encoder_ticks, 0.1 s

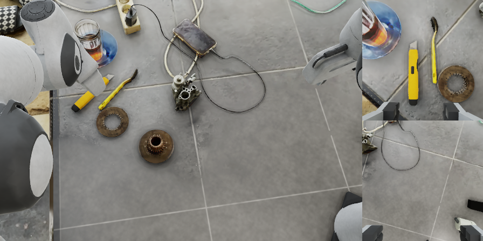R joints -25 -39 -13 -157 -10 119 53, 325 -308 324, 0 0 -100, 22 -97 0, 78. L joints 28 15 15 -132 -11 146 95, 522 284 152, 1 -3 -100, -79 -61 2, 44. Camera 4 106 994, 38 -7 -92, -19 -98 0
1758,1602,1898,260,1939,3397,2655,78,2365,2221,2219,552,1927,3713,3127,44

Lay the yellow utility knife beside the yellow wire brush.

1758,1602,1898,260,1939,3397,2655,78,2351,2227,2230,549,1956,3716,3090,44
